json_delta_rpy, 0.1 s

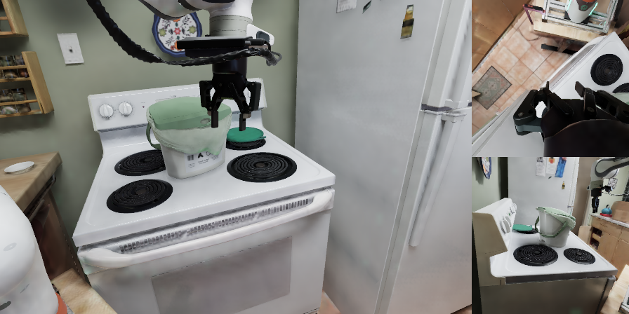R 434 -86 227, -18 -2 -98, -17 98 1, 66. Camera 7 -445 396, 71 57 -40, 61 -79 -6

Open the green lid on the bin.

{"arm": {"position": {"x": 5.1, "y": 6.5, "z": -1.7}, "rotation": {"roll": 2.0, "pitch": -2.2, "yaw": 2.6}, "grip": 0.29}}
